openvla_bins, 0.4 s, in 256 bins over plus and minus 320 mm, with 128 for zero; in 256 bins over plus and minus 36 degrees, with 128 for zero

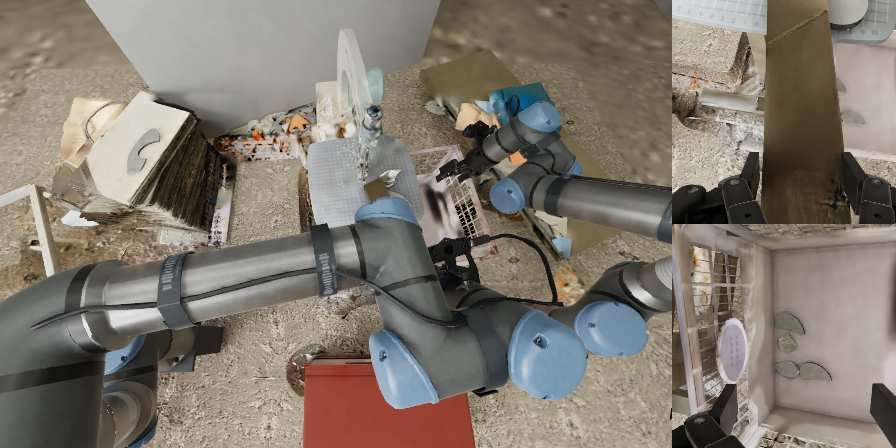R 364 -143 884, -35 32 88, 92 -4 38, 87. L 158 100 563, -15 -10 98, 96 -27 12, 56. Camera 1143, 1 -38 -92

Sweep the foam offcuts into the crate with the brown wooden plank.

128 128 128 128 128 128 253 135 124 130 127 125 123 48
